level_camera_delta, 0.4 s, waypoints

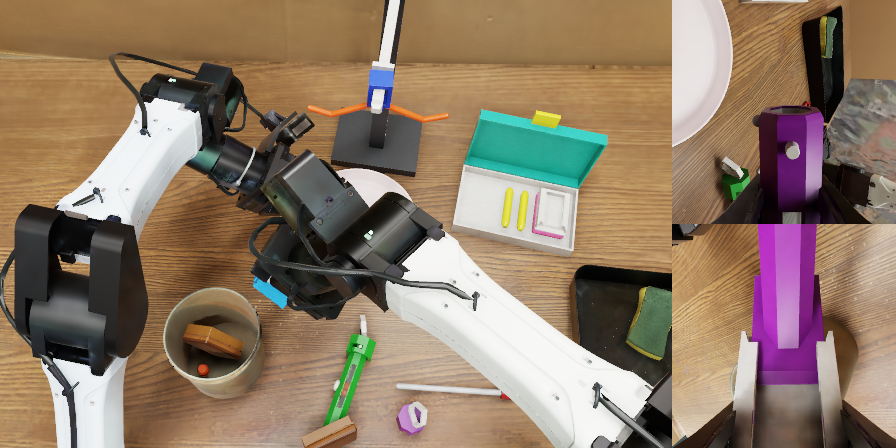R -57 667 268, -45 87 18, 76 48 -44, 45. L -14 702 385, 85 49 -22, 45 -87 -22, 24. Camera 867, 1 89 46, 100 -1 0

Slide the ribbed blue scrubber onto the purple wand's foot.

R508519529504506495497 L507489490495500497476
